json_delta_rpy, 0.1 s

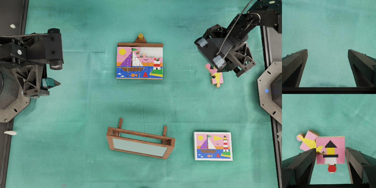R 76 -212 65, -24 13 -96, 82 56 -12, 37. L 31 247 113, 4 -29 -96, -99 -16 1, 51. Camera -133 8 664, 19 1 -98, 1 -100 0

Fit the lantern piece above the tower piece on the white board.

{"right": {"position": {"x": 1.1, "y": 5.8, "z": 0.6}, "rotation": {"roll": -0.9, "pitch": -0.9, "yaw": -4.1}, "grip": 0.40}}
